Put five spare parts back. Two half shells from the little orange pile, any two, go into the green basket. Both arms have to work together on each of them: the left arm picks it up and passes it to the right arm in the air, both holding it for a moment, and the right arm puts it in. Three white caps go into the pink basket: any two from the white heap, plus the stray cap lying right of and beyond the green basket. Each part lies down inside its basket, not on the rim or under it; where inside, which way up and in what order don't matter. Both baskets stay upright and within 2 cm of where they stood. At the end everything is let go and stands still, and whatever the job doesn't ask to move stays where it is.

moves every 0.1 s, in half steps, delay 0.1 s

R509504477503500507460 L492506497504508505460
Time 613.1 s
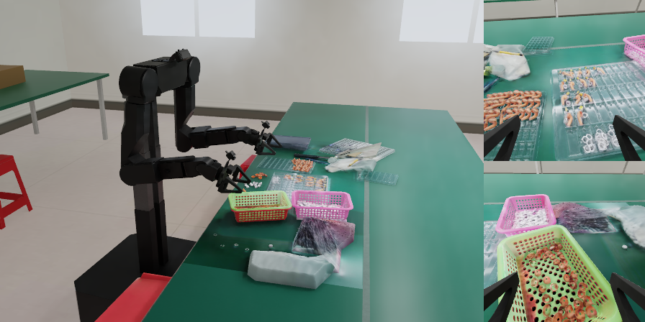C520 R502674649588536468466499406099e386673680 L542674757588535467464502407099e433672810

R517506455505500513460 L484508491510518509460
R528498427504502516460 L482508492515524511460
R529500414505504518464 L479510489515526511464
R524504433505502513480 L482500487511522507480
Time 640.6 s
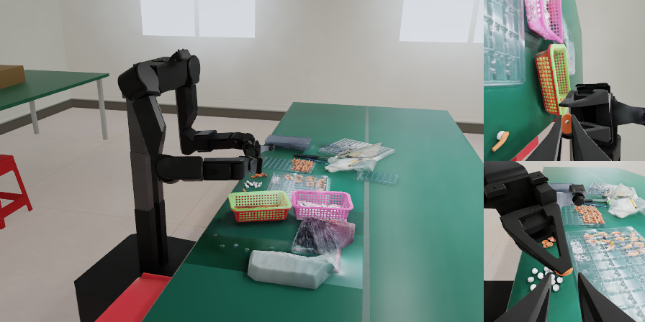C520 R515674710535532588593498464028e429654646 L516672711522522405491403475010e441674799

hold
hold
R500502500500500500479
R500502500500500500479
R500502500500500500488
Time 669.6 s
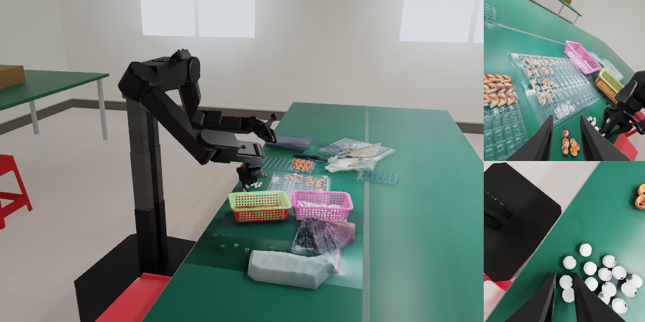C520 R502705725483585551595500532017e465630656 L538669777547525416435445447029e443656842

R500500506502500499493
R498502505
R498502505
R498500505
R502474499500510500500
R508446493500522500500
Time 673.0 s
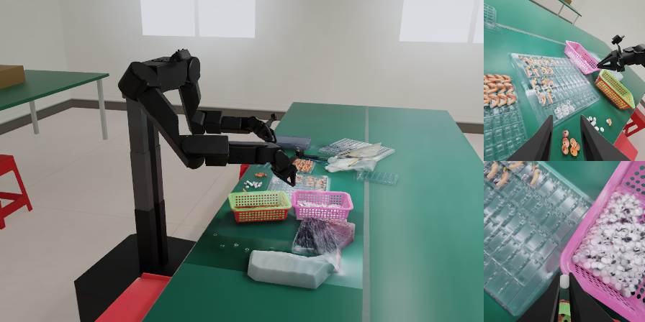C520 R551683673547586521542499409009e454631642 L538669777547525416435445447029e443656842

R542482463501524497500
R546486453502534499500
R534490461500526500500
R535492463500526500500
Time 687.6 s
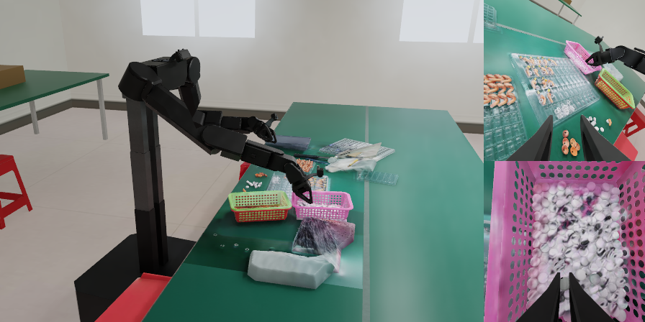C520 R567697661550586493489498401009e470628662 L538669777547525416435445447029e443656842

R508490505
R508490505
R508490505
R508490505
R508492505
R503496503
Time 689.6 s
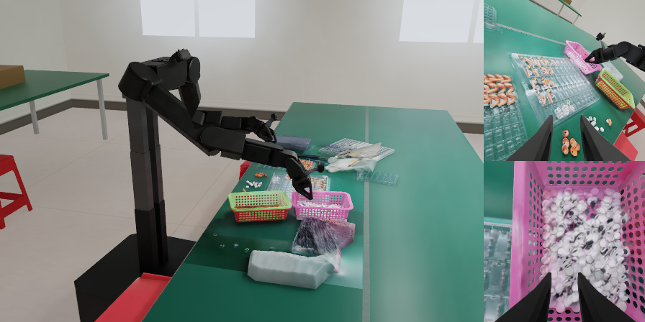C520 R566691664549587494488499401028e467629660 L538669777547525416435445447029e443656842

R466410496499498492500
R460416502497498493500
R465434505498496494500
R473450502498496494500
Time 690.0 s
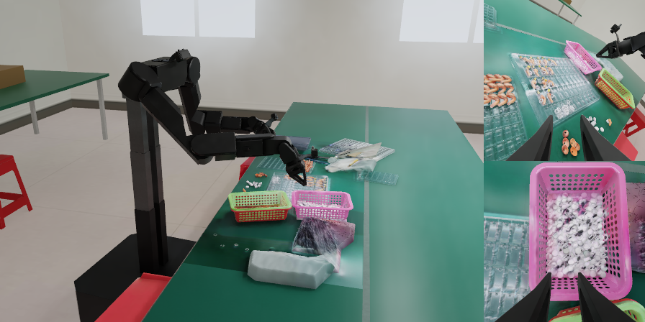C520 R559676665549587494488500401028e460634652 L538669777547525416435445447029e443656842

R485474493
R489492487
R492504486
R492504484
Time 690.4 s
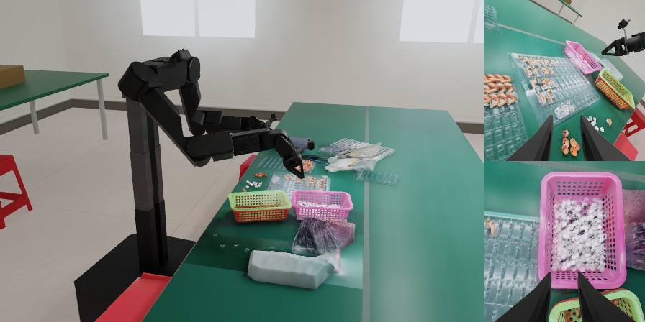C520 R558671666551586495490500401028e457635650 L538669777547525416435445447029e443656842

R494504483
R494504483
R495504487
R495502493
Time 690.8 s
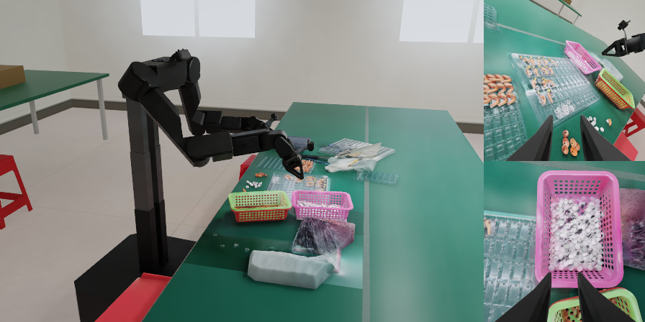C520 R557671665551586494489499401028e457635649 L538669777547525416435445447029e443656842

hold
hold
hold
hold
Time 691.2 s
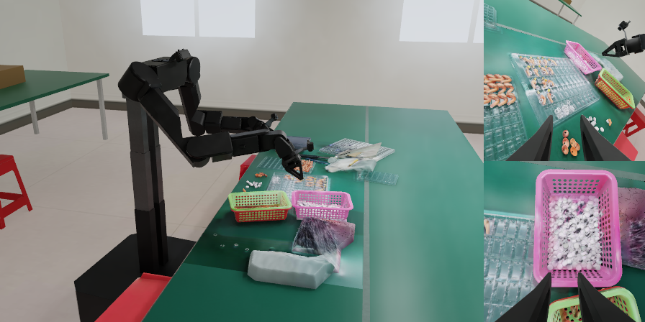C520 R557671664551586494489499401028e456635649 L538669777547525416435445447029e443656842

hold
hold
hold
hold
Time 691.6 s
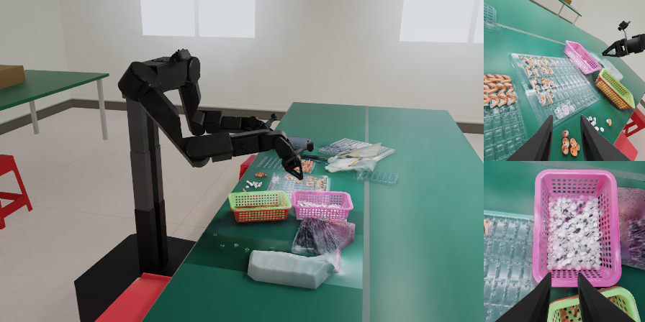C520 R556671664551586494489499401028e456635649 L538669777547525416435445447029e443656842

hold
hold
hold
hold
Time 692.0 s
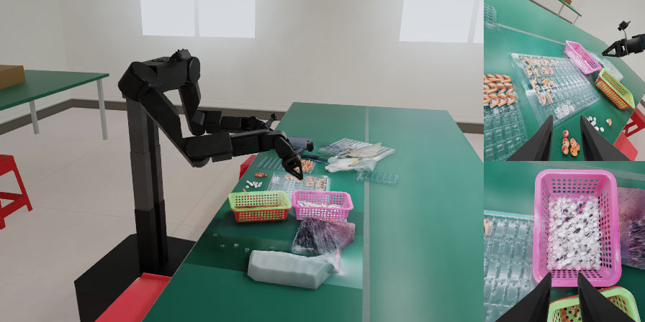C520 R556671664551586494489499401028e456635649 L538669777547525416435445447029e443656842

hold
hold
hold
hold
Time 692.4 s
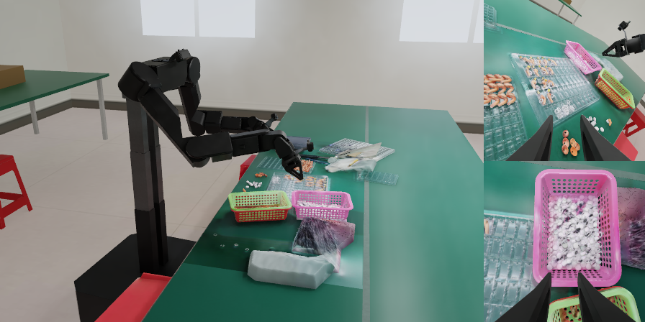C520 R556671664551586494489499401028e456635649 L538669777547525416435445447029e443656842

done
